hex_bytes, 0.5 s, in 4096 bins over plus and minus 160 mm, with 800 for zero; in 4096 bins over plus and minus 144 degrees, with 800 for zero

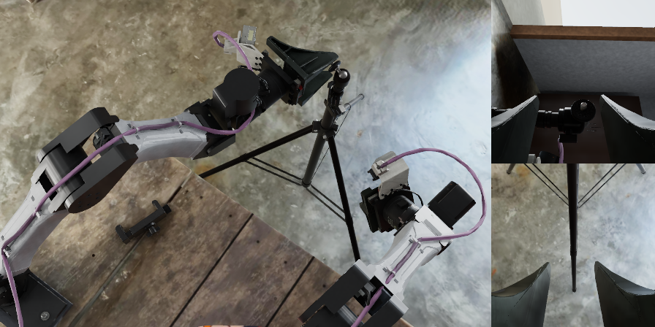R 255 1191 309, -38 64 67, 87 2 48, 45. L 141 971 497, 74 3 67, 2 -100 3, 62. Camera 1143, 0 95 31, 100 0 0

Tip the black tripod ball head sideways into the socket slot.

8008008008008008007AF81480B7FE7FC7FB7FF48D
